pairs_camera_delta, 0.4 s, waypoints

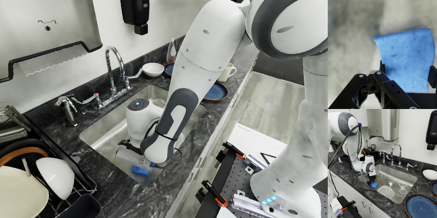R -94 245 722, -5 76 65, -93 -26 24, 60. Camera 543, 5 -75 -66

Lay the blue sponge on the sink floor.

position x=-3 y=+1 z=+5 rotation rx=+1.2 ry=+0.4 rz=+0.1 grip=-40
